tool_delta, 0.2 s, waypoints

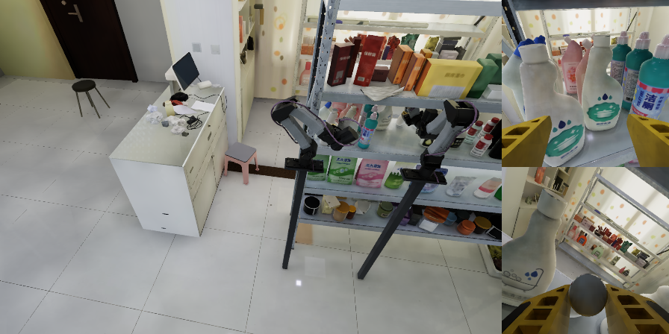R 918 862 1379, -9 6 99, 83 -54 11, 29. L 488 853 1200, 39 9 92, 92 2 -39, 72. Camera 1031, 0 69 72, 100 0 0

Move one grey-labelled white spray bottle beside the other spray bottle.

R487517517497494482490 L500500500500500500501
